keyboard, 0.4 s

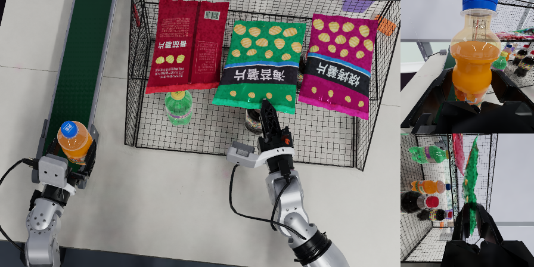R 121 1083 395, -20 1 98, 0 -100 1, 10. L -239 1154 349, 29 8 95, 96 -2 -29, 60. Camera 1328, 0 95 30, 100 0 0

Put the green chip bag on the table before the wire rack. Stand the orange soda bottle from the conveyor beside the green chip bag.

R> d1 x10 L> a1 w1 x40
